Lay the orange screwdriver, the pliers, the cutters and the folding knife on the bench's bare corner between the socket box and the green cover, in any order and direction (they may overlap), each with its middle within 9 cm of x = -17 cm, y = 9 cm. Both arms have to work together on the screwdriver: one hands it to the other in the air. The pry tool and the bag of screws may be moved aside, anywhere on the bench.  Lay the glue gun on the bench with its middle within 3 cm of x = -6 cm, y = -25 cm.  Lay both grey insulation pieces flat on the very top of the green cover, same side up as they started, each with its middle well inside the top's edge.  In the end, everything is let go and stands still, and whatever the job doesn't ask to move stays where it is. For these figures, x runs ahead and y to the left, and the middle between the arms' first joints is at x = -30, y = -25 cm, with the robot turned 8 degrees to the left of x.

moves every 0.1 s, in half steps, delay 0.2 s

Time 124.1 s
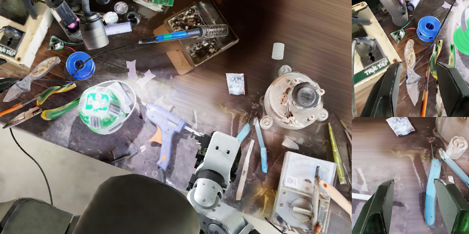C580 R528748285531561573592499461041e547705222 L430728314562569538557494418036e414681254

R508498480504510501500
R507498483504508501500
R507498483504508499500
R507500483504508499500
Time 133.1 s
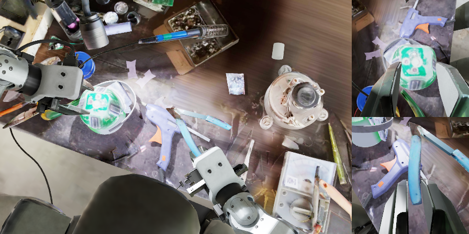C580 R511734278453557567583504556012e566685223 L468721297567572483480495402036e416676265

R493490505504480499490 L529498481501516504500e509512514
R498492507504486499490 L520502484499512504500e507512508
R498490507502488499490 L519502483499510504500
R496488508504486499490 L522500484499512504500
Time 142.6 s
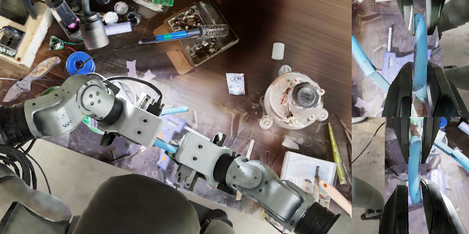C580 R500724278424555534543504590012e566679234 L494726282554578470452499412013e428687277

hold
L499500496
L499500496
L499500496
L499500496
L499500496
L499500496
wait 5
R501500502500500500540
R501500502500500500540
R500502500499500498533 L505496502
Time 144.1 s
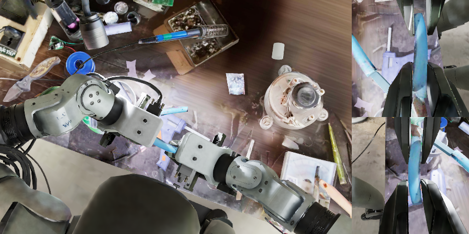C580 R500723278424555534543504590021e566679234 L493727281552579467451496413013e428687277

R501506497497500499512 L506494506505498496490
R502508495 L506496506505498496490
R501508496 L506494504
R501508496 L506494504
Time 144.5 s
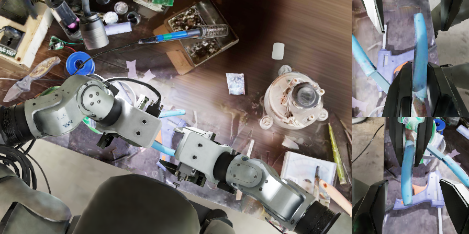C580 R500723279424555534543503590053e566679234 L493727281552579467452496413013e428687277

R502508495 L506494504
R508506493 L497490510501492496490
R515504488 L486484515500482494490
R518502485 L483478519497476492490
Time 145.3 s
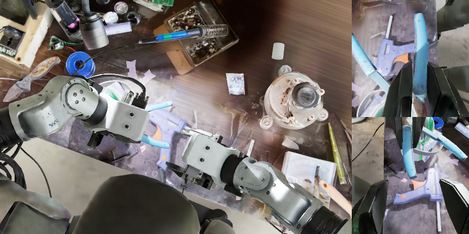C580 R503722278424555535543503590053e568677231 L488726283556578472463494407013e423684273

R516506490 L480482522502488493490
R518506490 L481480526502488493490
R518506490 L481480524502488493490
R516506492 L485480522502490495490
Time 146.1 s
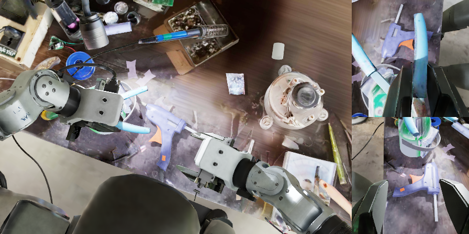C580 R507721277424554536544503590053e569675228 L479723288561576478475492404013e418678267

R515524505493504492500 L476484523505498496490
R514524504493504492500 L476486523505498496490e495502487
R512524504493504492500 L474486524503496497490e496504489
R511524502494504494500 L476488521503496497490
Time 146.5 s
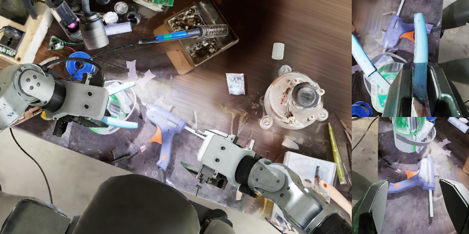C580 R510723279427557537546501589053e569675229 L473721290561576478476491403013e416677265

R508524504494504494500 L475490519504496499490
R505526507494504494500 L475492519506494498490
R503526508494504494500 L473494520506494498490
R505528509493504492500 L471494521505494496490
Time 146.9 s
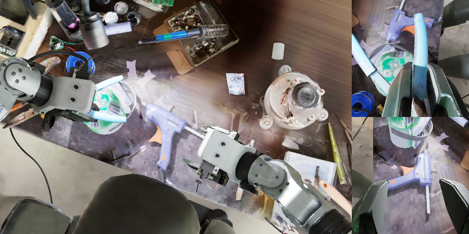C580 R510725281429560537547502588053e568676230 L468721292562576479478490403013e416677263

R505528509493504492500 L471494521505492496490
R503528509493504492500 L469494520506492498490
R503526509493504492500 L469492520506492498490
R505524507493504492500 L475492519506494498490
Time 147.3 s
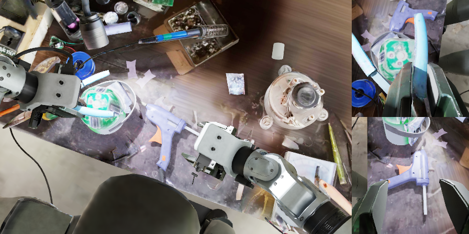C580 R510728283431562537549502587053e567678233 L463721294562576481482491402013e415677261

R502524506493504492500 L474496518506492498490
R496526508494504494500 L474500516504488499490e495490491
R493526511494504494500 L469502515504486499490e493488487
R495526510493504492500 L472500516505484496490
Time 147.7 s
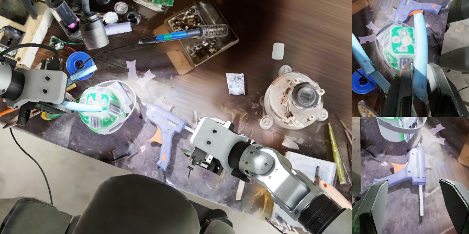C580 R509730285434565537550501587053e566679236 L458722296563576484486491401013e414677259

R495524510493504492500 L473498520507484495490
R494524508491504493500 L471498519507484495490
R496522506492504494500 L476498517508488497490
R494522506492502494500 L475502513506488498490
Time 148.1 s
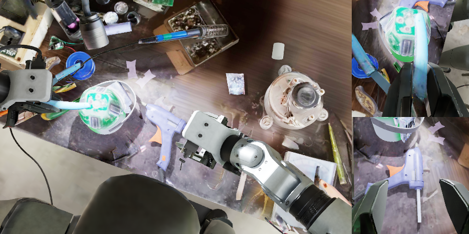C580 R507733288436568537551500586053e563681240 L452723297564576490495492400013e413677257

R490522508494502494500 L474506511506486500490e497494491
R487522511494502494500 L470510513506482500490e496494489
R487522511493502492500 L471510514506482498490
R487522511493502492500 L475506519508482497490
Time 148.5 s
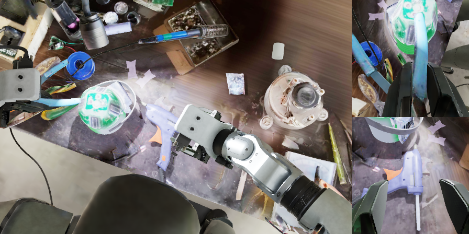C580 R504735291438570536551500586053e561683243 L447725297564577495502492400013e413677255

R492520507494502494500 L477506514506484498490
R493522505494504496500 L480514509504486501490
R491522505494502496500 L482520509504486501490
R489522506494502496500 L482526509505486502490
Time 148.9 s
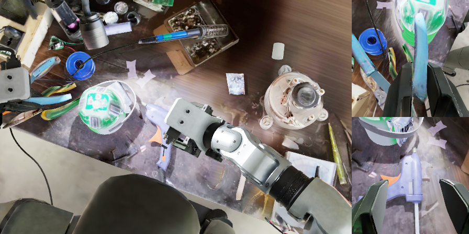C580 R502737293440572536551500586053e558684246 L444727299565576502510494401013e413678253

R491522505494502494500 L481528507505486502490
R491522505494502496500 L481528507505488502490
R489520506494500496500 L481528507503488503490
R492520507496500495500 L483526506503488503490
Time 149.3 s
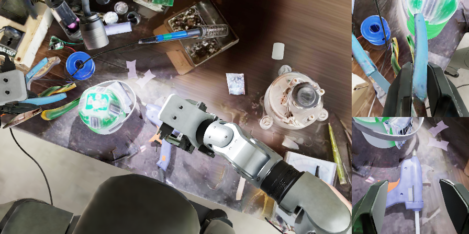C580 R499739295441573535552501585053e555686249 L441732300563577508518496402013e413680252

R495516504 L489516504503492501490
R498518501 L492516503503494501490
R498516501 L495518504
R496516501 L495522504
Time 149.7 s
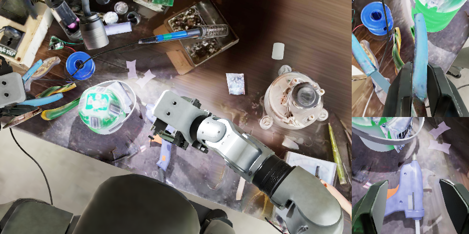C580 R497740296442574534552502585053e553686251 L439735300562578511522496403013e414682251

R494516502 L495520504503496501490
R494516502 L494518502
R496516499 L494516502
R497514499 L495514504503496501490
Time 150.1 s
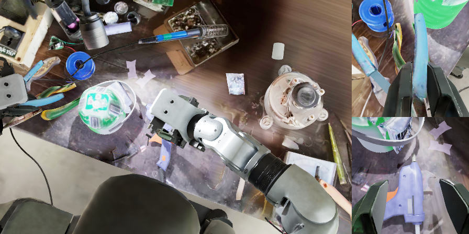C580 R496742297442574534553501585053e551687251 L438739300561578512523496403013e415684252

R497514499 L494514502
R497514497 L496512501
R497514497 L497510503
R497514497497500497500 L497510503
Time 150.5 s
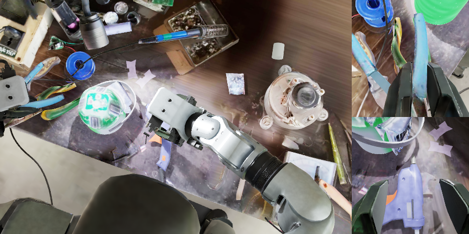C580 R495743298442574535553501585053e550688252 L438742300560579512524497403013e415686252

R497514497 L497510503503496501490
R499516496 L496510501
R499516496 L497510503
R499514498 L497512503
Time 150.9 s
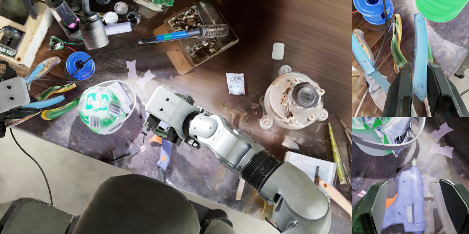C580 R494744298442574535553502585053e549688252 L438744300560579513525497403013e416687252

R497514497 L497510503
R497514497 L496510501503496501490
R497514497 L496510501
R498512494 L497508503
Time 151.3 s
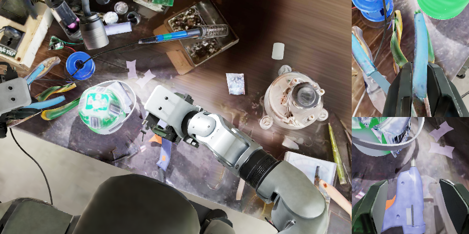C580 R494744299443574535553502585053e548689253 L438746300560579513526497403013e416688252

R500512494 L497504503
R500510494
R500510494
R500510494
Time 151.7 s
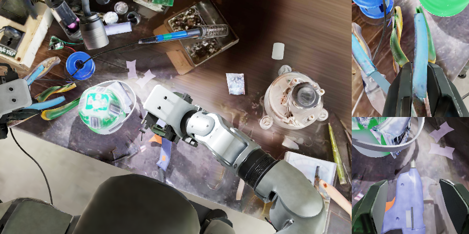C580 R494745299443574535553501585053e547689253 L437747300559579514526497403013e416689252

R500510494
R500510494
R499510492
R499510492
R499508492
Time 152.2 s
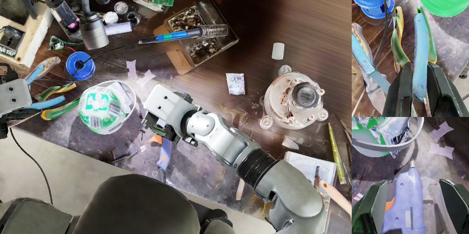C580 R494745299443574535553502585053e547689253 L437747301559579515526498404013e416689252

R497508492
R497508492
R499510492
R499510492
R500508494
R500508494
R500510494
R500510494
R500508494
R500508494
R500508494
R500508494
R500508494
R500508494
R500508494
R501506496
R501504497
hold
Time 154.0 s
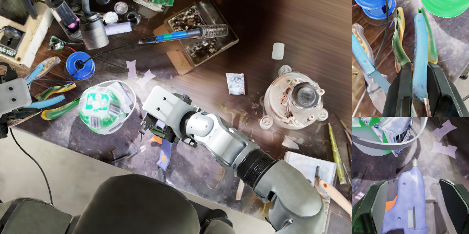C580 R493746298443575534553502585053e547689253 L437747301559579515527499404013e417689252

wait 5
R498504501 L500502500
R498508501 L500504500
R497510503499498498500 L500508500
R497508503 L499510498
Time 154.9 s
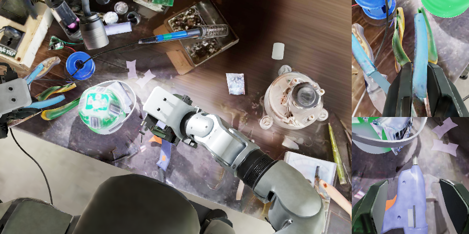C580 R494747298444576533553502585053e546690253 L437747301559579516527498404013e417689252

R499510504 L501510496
R497502503 L501508496
R499504504 L501508497
R499506503 L499510498
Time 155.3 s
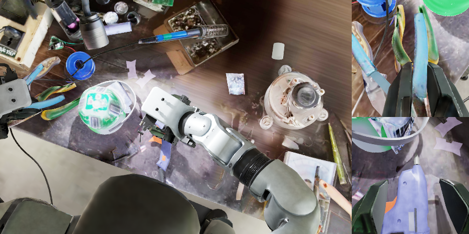C580 R493748298444576533552502585053e545690253 L437748301560579516528499404013e417690252

R501510502 L499512498
R498508501 L499510496
R498508501 L501508496
R498508501 L501508496
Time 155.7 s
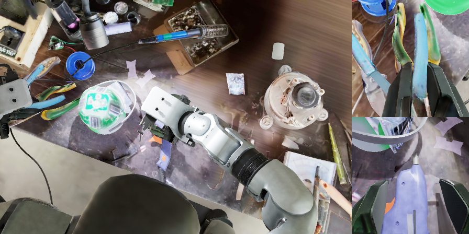C580 R493750299444576533552502585053e544691253 L437749301560579516528499404013e417690253

R500510500 L501508497
R500508500 L501508497
R498506501 L501508497
R498506501 L501508496
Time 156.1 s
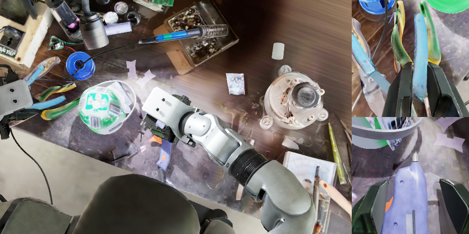C580 R494752299444576533553501585053e544692253 L437750301559579516528499404013e418691253

R498504501 L501506496
L501504496
L501504497
L501504497
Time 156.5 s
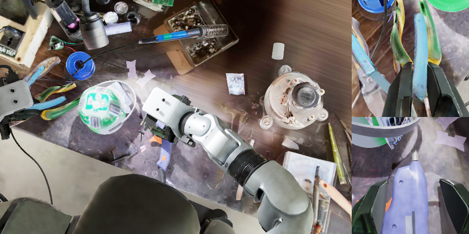C580 R494752299444576533552501585053e543692253 L437750301559579516528499404013e418691253

L501504497
L501502497
L501502497
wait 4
R500500500500500500460 L501502497500500500514
R500500500500500500460 L501502497500500500510
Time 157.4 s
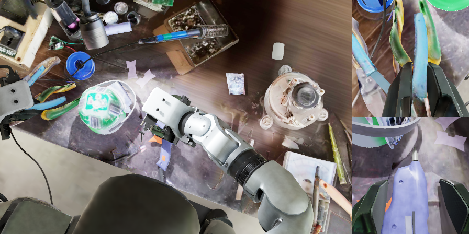C580 R493752299444576533552501585053e543692253 L437751301559579516527498404013e418691253

R500500500500500500461 L500500500500500500507
R500500500500500500468
R500500500500500500468
R500500500500500500468
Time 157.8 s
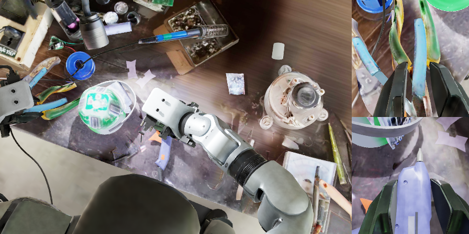C580 R493752299444576533552502585033e544692253 L437751301559579516527499404023e418691253

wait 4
R508490499500506500490 L500498500
R516482497500514500490 L500496500
R515472495501518502490 L502492499
R508474497499514504490 L503492501
R512480498499518504490 L504488505
